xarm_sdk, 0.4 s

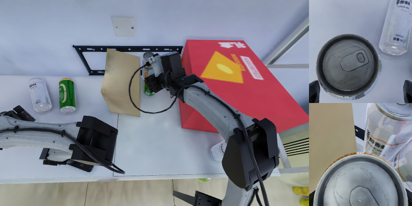R 397 105 131, 42 59 -69, 81 -58 -1, 67. L 29 494 150, 31 55 -77, 90 -44 5, 92. Camera 7 0 693, 44 9 -89, 32 -95 6
right.set_servo_cartesian([397.1, 105.3, 130.9, -179.5, -46.1, 54.0])
right.set_gripper_position(576)
left.set_servo_cartesian([29.0, 494.1, 150.5, 176.5, -39.3, 66.1])
left.set_gripper_position(793)

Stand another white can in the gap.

right.set_servo_cartesian([389.0, 117.6, 100.3, -175.6, -45.9, 52.8])
right.set_gripper_position(220)
left.set_servo_cartesian([23.1, 517.7, 123.8, 178.2, -38.8, 68.4])
left.set_gripper_position(795)
